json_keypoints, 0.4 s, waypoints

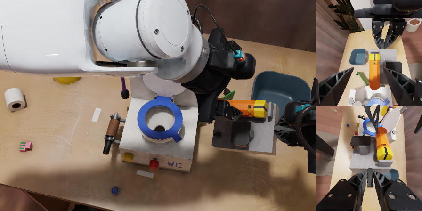R 408 -211 271, 26 38 -89, 95 7 31, 12. L 433 -114 323, 29 -58 -76, -95 -7 -31, 69. Camera 93 -59 809, 49 12 -86, 24 -97 0
{"right": {"points": [377.4, -257.5, 377.3, 393.0, -212.6, 266.0, 423.3, -210.2, 275.8]}, "left": {"points": [397.7, -44.7, 414.4, 390.7, -117.0, 309.0, 475.3, -110.6, 336.7]}}

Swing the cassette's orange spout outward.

{"right": {"points": [377.2, -257.6, 377.5, 398.6, -212.1, 268.1, 417.6, -210.6, 274.3]}, "left": {"points": [407.8, -67.0, 389.1, 401.2, -137.3, 282.1, 486.5, -130.5, 310.3]}}
